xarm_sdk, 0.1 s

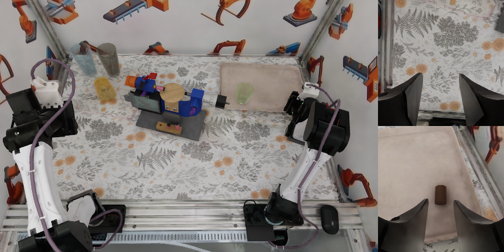R 465 -469 49, 94 -24 -24, -24 -97 -1, 36. L 237 376 234, 71 6 -71, 9 -100 0, 52. Camera -172 7 954, 49 -2 -87, -1 -100 2
right.set_servo_cartesian([465.2, -468.7, 48.6, -178.3, -76.0, -15.8])
right.set_gripper_position(322)
left.set_servo_cartesian([237.4, 376.3, 234.3, 179.7, -45.1, 5.5])
left.set_gripper_position(459)

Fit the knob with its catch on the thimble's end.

right.set_servo_cartesian([471.8, -469.7, 27.7, -177.8, -74.7, -17.1])
left.set_servo_cartesian([237.2, 376.3, 234.3, 179.7, -45.0, 5.5])
left.set_gripper_position(466)
